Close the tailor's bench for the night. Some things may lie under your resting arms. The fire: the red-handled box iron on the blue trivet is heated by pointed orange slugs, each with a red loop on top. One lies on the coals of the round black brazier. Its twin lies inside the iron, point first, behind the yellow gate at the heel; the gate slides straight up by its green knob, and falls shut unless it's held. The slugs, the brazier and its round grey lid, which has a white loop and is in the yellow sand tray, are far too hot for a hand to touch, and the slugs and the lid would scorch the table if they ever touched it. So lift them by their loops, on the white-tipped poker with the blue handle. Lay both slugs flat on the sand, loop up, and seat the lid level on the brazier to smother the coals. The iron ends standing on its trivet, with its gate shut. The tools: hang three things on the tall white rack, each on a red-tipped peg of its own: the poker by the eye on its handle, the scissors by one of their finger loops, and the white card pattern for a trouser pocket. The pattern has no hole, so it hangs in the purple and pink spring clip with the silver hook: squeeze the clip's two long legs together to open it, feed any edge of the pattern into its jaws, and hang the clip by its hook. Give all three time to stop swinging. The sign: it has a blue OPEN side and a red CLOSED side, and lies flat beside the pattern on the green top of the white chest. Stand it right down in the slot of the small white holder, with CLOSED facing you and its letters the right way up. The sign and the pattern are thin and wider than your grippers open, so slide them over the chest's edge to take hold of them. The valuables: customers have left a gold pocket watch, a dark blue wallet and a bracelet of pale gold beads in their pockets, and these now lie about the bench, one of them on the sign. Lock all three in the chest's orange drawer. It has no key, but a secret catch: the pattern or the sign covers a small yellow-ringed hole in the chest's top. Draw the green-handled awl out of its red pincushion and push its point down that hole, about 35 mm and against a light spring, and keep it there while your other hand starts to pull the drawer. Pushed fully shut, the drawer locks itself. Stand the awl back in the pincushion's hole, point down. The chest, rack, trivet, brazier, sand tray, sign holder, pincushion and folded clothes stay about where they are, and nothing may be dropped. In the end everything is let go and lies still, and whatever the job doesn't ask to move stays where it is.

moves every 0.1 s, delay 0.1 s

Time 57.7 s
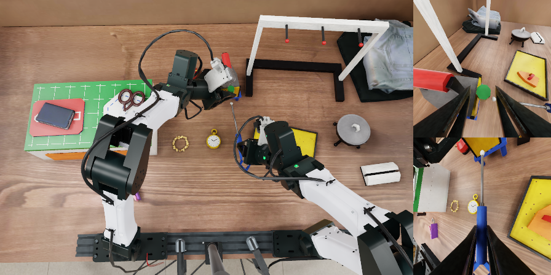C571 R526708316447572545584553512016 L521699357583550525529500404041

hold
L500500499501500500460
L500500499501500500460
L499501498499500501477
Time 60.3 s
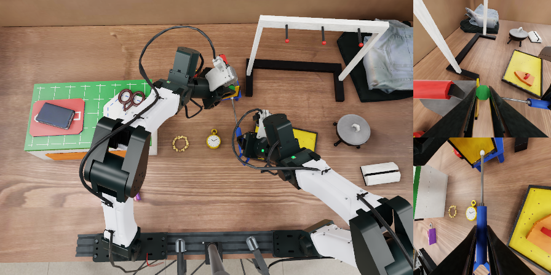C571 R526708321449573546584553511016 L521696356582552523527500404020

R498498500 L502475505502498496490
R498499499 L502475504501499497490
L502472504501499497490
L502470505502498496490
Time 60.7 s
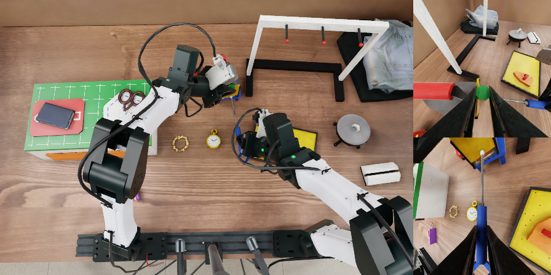C571 R526708322448572546584553512016 L521694356582553523527500404020

L503473505502498496490
L503477504502498496490
L503479504502498496490
L502479504501498496490
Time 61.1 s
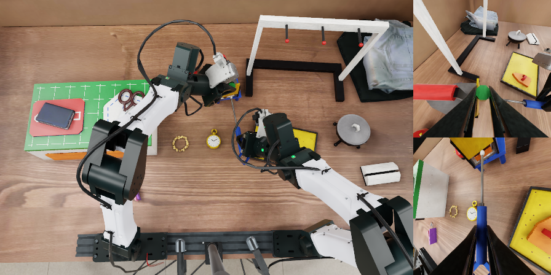C571 R526708321448572546584553512016 L521693356582553523527500404020

L502479504501498496490
L502479504502498496490
L502481504501498496490
L502486504501499497490
L502491504
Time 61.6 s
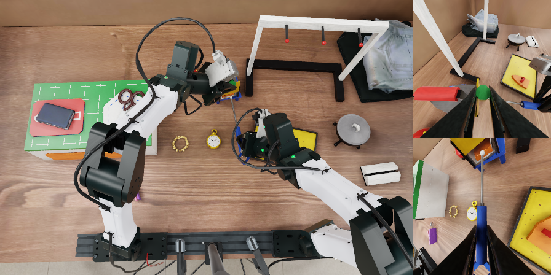C571 R526708321448572546584553512016 L521689356582552524528500404020

L502494503
L502495502
L502496502
L502497502
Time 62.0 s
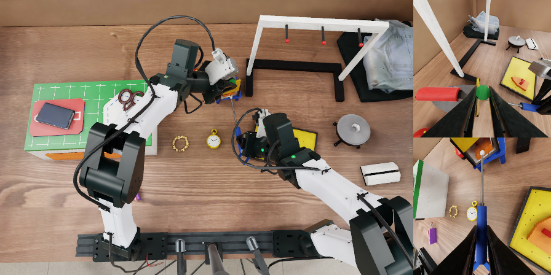C571 R526708321448572546584553512016 L521688356582551525530498404020

L502497501
L501498501
hold
hold
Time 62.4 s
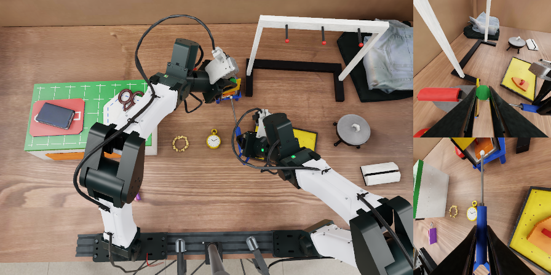C571 R526708321448572546584553512016 L522688357582551525530499404020

R499500506
R497501511
R494501516
R493500518
R493498518
R494497517
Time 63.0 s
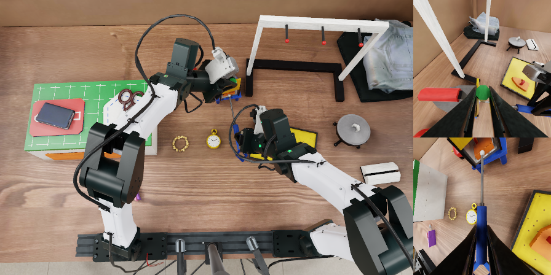C571 R524709324449574544584552511016 L522688357582551525530499404020

R495497516
R496496516
R496496517
R496495519
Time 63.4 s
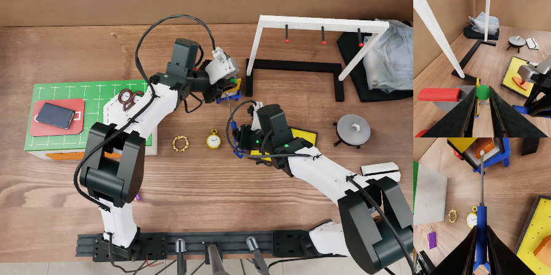C571 R523710326448574543584553511016 L522688357582551525529500404020

R497494522503501501490
R497492524504501501490 L502499498
R498492526505501500490 L502499497
R499492527505502500490 L503499496
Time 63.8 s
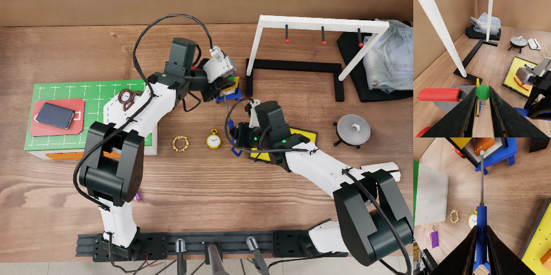C571 R521710328446574540583555511016 L520688358582550527531500405020

R501492527505502499490 L505499495
R502493528506503499490 L506499493499503499490
R503493529506503498490 L507499491499503498490
R504493530506504498490 L508499490498504498490
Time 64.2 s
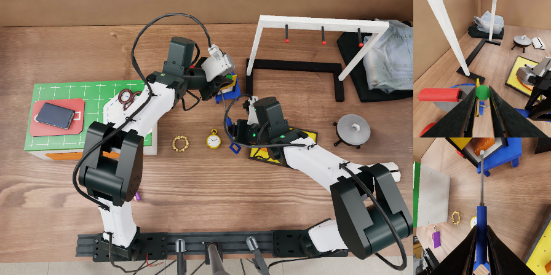C571 R519710330444574538582556512016 L519688360581551529533502406020

R505493530506504498490 L509499489498504498490
R506493528507505498490 L510499487498505498490
R507493527507505497490 L511499486497505498490
R507493526507505497490 L511498486497505498490
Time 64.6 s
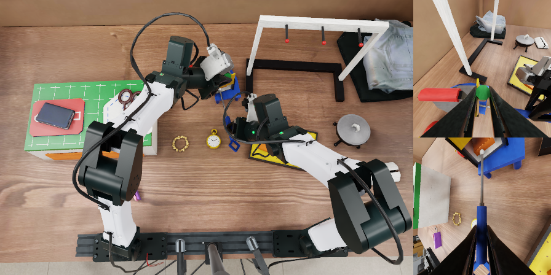C571 R519710331443573537581557512016 L518688361580551531534503406020

R507493526507505497490 L511498486497505498490
R507493526507505497490 L512498486497505498490
R507493525507505497490 L512498485497505497490
R507493525507505497490 L512498485497505497490
R507494525507505497490 L512499485497505497490
R504496511504503498490 L512499485497505498490
R500499496501500500490 L512499485497505498490
R499500493500500500490 L512498485497505497490
R502498484502501499490 L508499489497504497490
R506496477504502498490 L505500493497502498490
R505497480504502498490 L503500495498502498490
R509496489504500498490 L501500499
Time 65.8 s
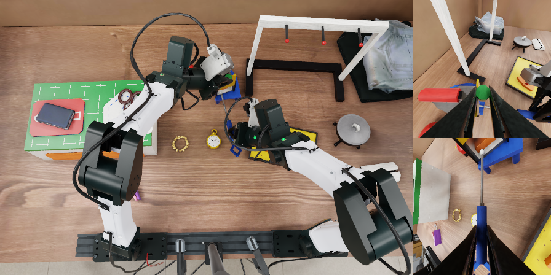C571 R520709327444574538582556512016 L518688360581551529533501406020

R514498495503498498490 L499500500499500499490
R517499495503497498490 L498500502
R514500495503496498490 L498501502
R511501494502494498490 L498500502
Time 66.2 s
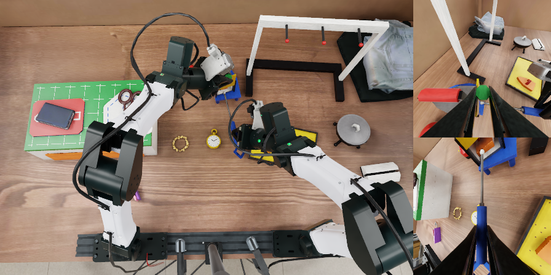C571 R523707326444572541582555515016 L518688360581551529533501406020

R510501493501494499490 L499500502
R511500494502493499490 L499500502
R510498495503493500490 L498500502
R509498495503493499490 L498500502
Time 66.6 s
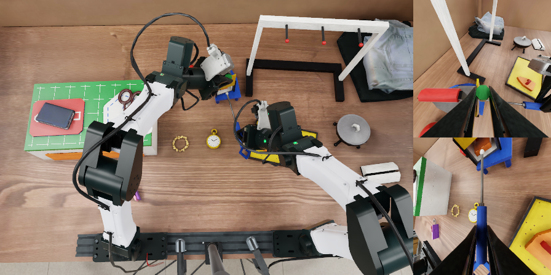C571 R526707325443573539582554518016 L518688360581551529533501406020

R507499494502493499490 L499500502
R504499495502495500490
R502498497502496500490
R501499498502497500490
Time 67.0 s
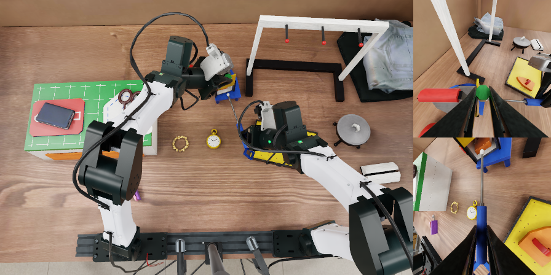C571 R528706324442573537581554522016 L518688360582550528533500405020

R501499498
R501499499
R501499499
R501499498
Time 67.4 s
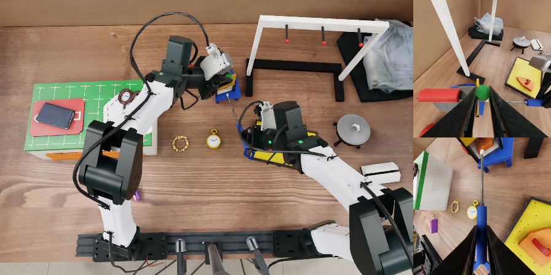C571 R528706324442573537581553524016 L518688360582550528533500405020

hold
R501501498
R501503498
R501503498
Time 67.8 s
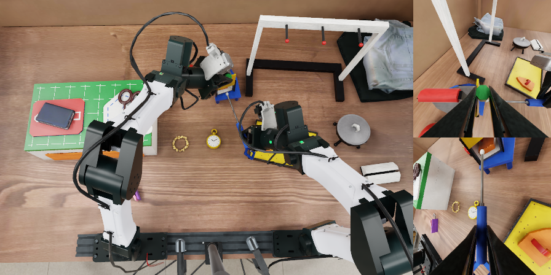C571 R528705324441572537581553525016 L518688360582550528533500405020

R501502499
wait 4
R496501504
R492501508499499500490
R491500513
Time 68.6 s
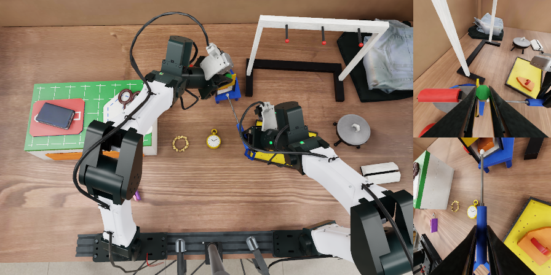C571 R528706324441572536581553525016 L518688361582550528533500405020

R489497518
R489493521
R489494521
R490496519
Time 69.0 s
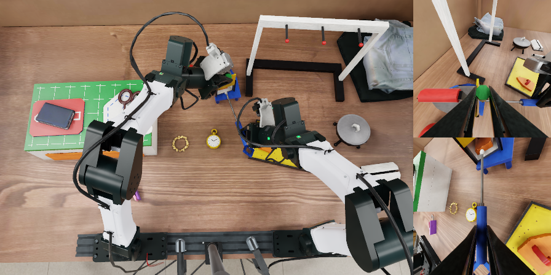C571 R527707327442573535581553524016 L518688361582550528533500406020

R492496518502501501490
R493495515
R493495516
R493496518
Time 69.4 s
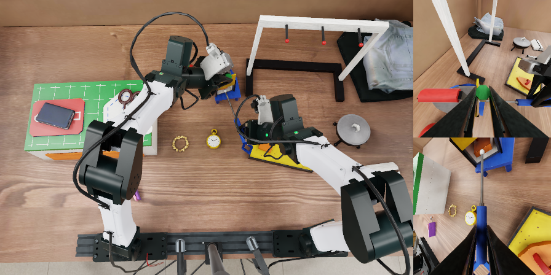C571 R526708329442573535581553524016 L518688361582550528533500406020

R493495517
R493495516
R493495517
R493495516
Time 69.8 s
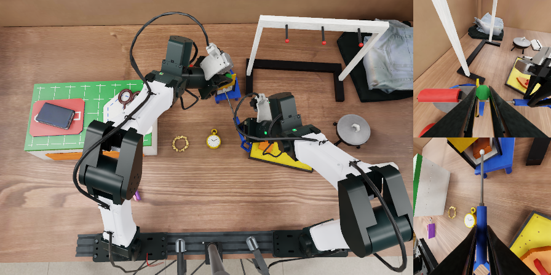C571 R526709331442573535581553524016 L518688361582550528533500406020

R494495514
R494494513
R494494512
R494494512
R494494513
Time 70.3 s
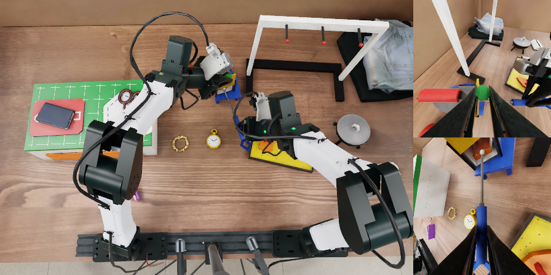C571 R526709331442573535581553524016 L518688361582550528533500406020

R496494512
R497494510 L500500497
R497494509 L501500497
R497494509 L501500497
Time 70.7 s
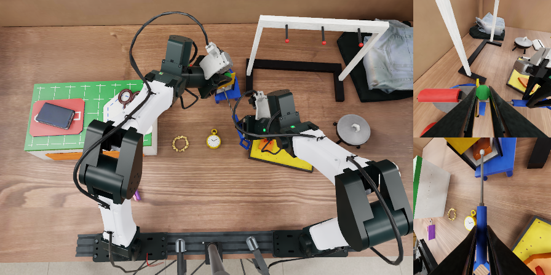C571 R525709332441573535581554524016 L518688361581550529534500406020

R497494509 L501500497
R497494509 L501500497
R497494509 L501500497
R497494509 L501500497
R497494509 L501500497
R497494509 L501500497
R497494509 L501500497
R497494509 L501500497
R497494509 L501500497
R497494509 L500500497
R497496503 L500500497
R497497497502500501490 L501500497
R497497497 L500500497
R498498493 L500500497
R499499490 L500500498
R500499488 L500500498
R500498488 L500500498
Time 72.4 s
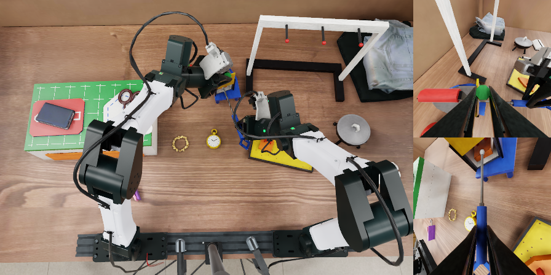C571 R525709332441572536581554525016 L518688361581550529534500406020

R500497489 L500500498
R500494491 L500500498
R500493492 L500500498
R499494493
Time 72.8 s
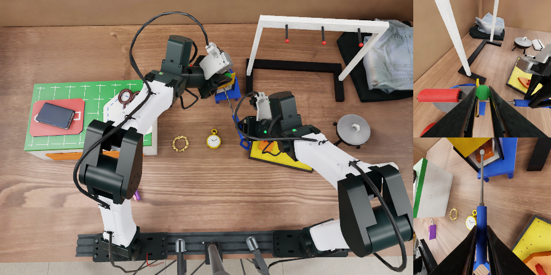C571 R525708331441572537580554525016 L518688361582550529534500406020

R499495495
R498494496
R498494496
R498494496
R498494496
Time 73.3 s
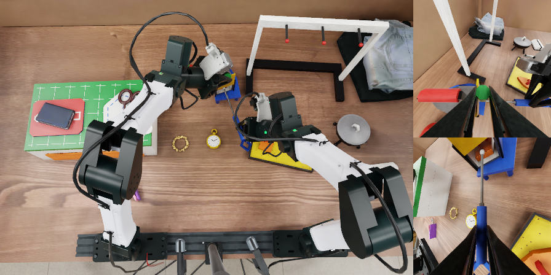C571 R525708331441572536581554525016 L518688361582550529533500406020

R499495497
R500499498
hold
R500502499
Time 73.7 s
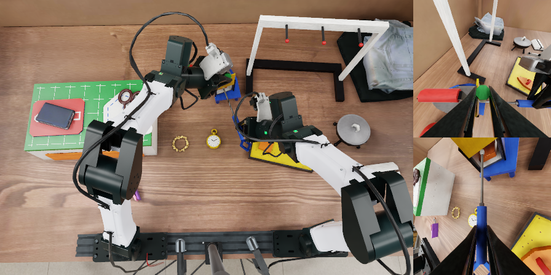C571 R525706330440572536580554525016 L518688361582550529533500406020

R500502499
R501502499
R501502499
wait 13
R499500503
R497500505
R496500507
R496500510
R496500513
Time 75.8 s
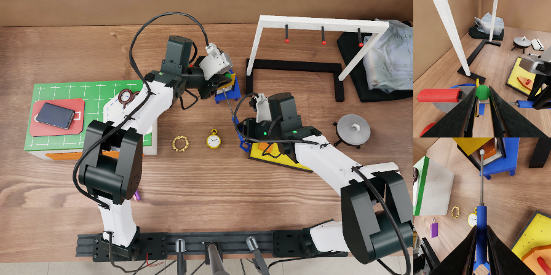C571 R525707330441572536581554525016 L518688361582550529533500406020

R495499515
R495497517
R495498517
R496499517
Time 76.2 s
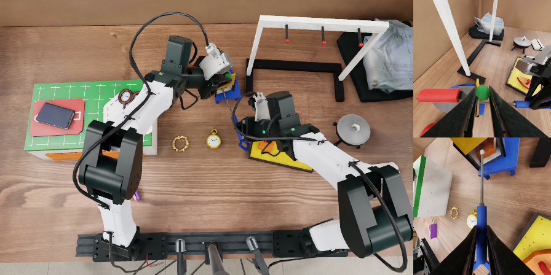C571 R524708331441573535581554524016 L518688361582550529533500406020

R496499518501501500490
R497497517
R497495516
R497496516
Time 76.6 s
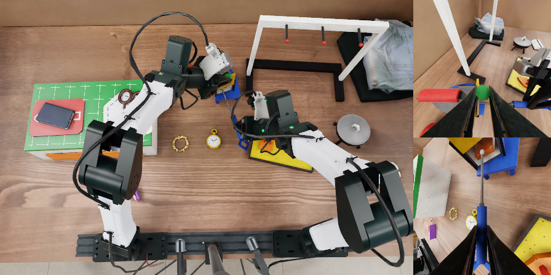C571 R524709332441573534581554523016 L518688361582550529533500406020

R497496516
R497496516
R497496516
R497496516
R497496516
R497491516504501501490
R497486516505500501490
R497485517505501501490
R497484518506501501490
R496484519506501501490
R497485520506501501490
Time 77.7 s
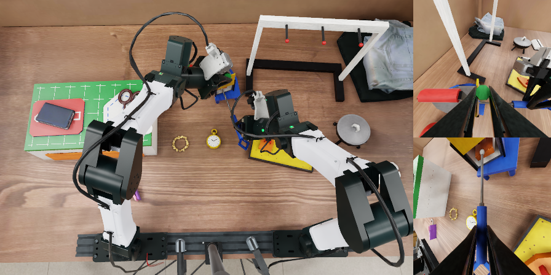C571 R524708332441573534581554523016 L518688361582550529533500406020

R497490516504500501490
R497494513
R498498511501500501490
R498501510
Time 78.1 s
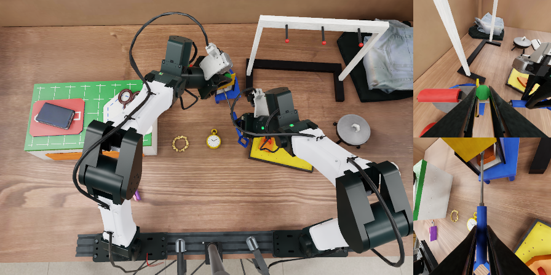C571 R524707333441573536581553524016 L518688361582550529533500406020

R498503509500500500490
R498501509
R498499510
R497498510
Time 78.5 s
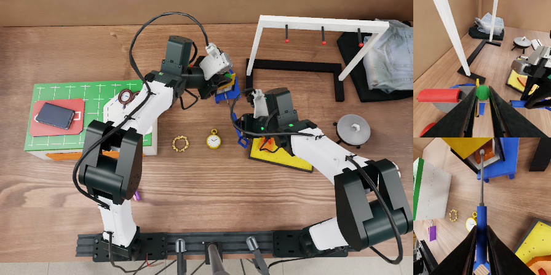C571 R524708333442573535581553523016 L518688361582550529533500406020

R497498510
R498498510
R497498510
R498497508
R499497506
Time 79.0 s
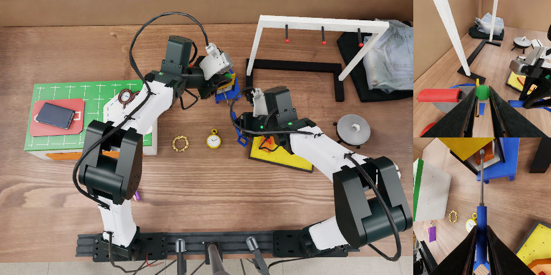C571 R523708334442573535581553523016 L518688361582550529533500406020

R499498504
R500498503
hold
hold
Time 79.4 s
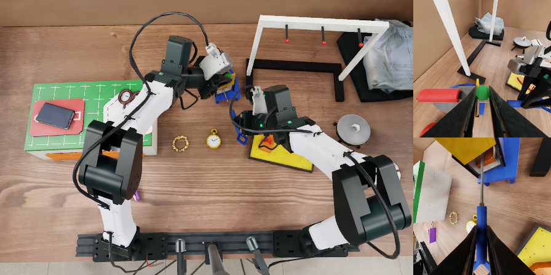C571 R523708336441573535581553524016 L518688361582550529533500406020

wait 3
R500501502
R499502504
R499503506
R498502507
R498501508
R498500509
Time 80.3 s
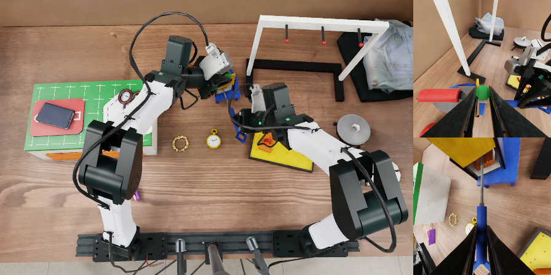C571 R522709337442573535581553524016 L518688361582550529533500406020

R498500508
R498501508
R498501508
R498501508
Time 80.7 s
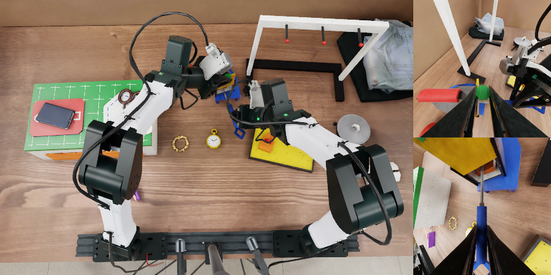C571 R521709341441573536581553524016 L518688361582550529533500406020

R499501507
R499501506
R499502506500500500490
R499502506
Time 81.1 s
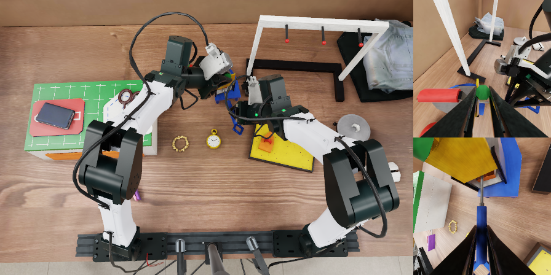C571 R520708344441572536581553525016 L518688361582550529533500406020

R500503503
R500501502
hold
hold
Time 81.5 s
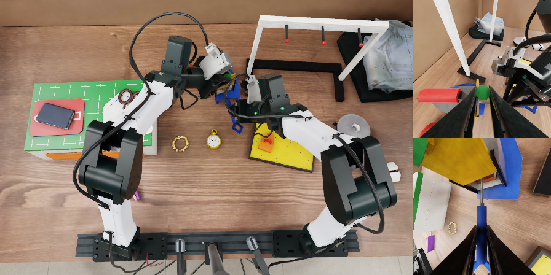C571 R520709345441572536581553524016 L518688361582550529533500406020

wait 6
R501499498
R502498496
R502496494
R503495493501500501490
R503494491
R503493489
R503493489
R503494490
R503497490
R503497490
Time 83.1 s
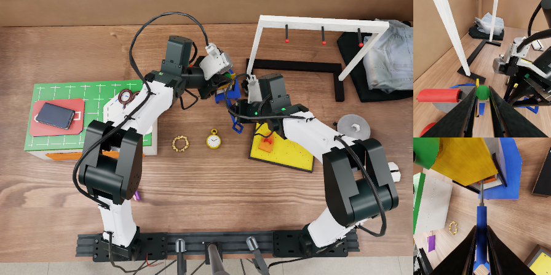C571 R520708345441572537581553525016 L518688361582550529533500406020

R503497491
R502497491
R501497494
R501497496
R500497498
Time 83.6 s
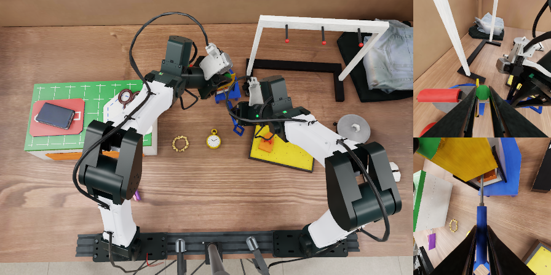C571 R521708342441572537581553525016 L518688361582550529533500406020

R500498500
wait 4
R501499497
R503499494
R504498491
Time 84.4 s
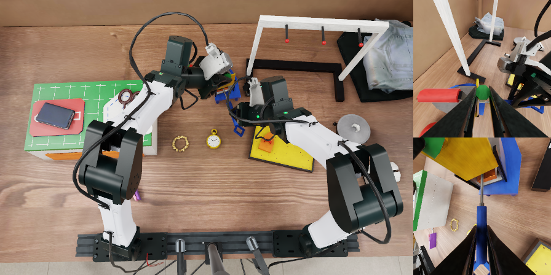C571 R521707342441572537581554525016 L518688361582550529533500406020

R504498489
R505499487
R505500486
R506500485
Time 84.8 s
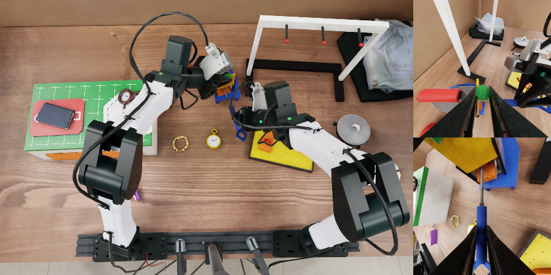C571 R523706337441572537581554525016 L518688361582550529533500406020

R505500486500501499490
R505499485
R506500484
R507502481
